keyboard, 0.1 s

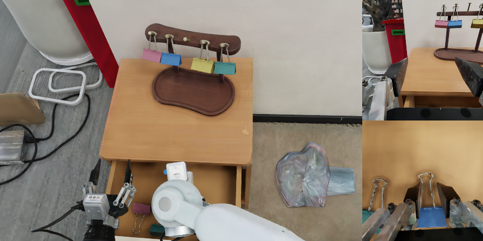R -104 964 286, -1 97 26, 100 -1 8, 26. L -250 730 325, 7 4 100, 100 0 -7, 67. Camera 1285, -12 86 50, 99 13 0

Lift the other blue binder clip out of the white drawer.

R> w1 x26
